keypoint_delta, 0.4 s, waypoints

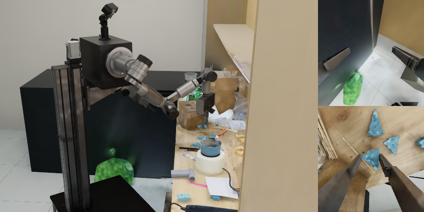R 259 794 1858, 0 100 1, -51 1 -86, 38. L -64 938 2506, 61 69 39, 54 0 -84, 92. Base. Head -39 39. Camera 852, 0 34 94, 100 0 0

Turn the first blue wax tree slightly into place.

R500513500492501490506500507 L500500500502500496497500504
